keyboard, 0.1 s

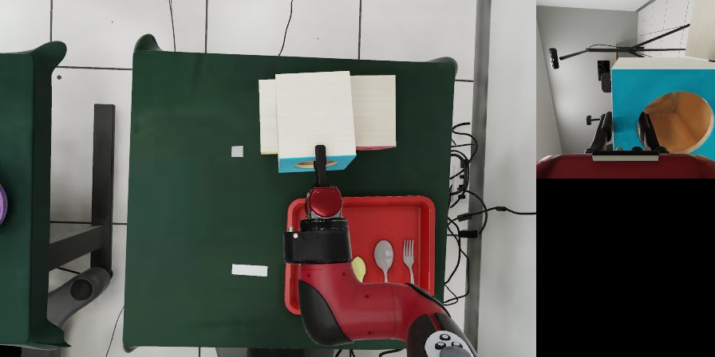R 96 749 29, -4 17 98, 2 99 -17, 27. Camera 1050, 1 100 -2, 100 -1 0

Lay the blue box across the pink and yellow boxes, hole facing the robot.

> d9 f9 w7 i3 x27
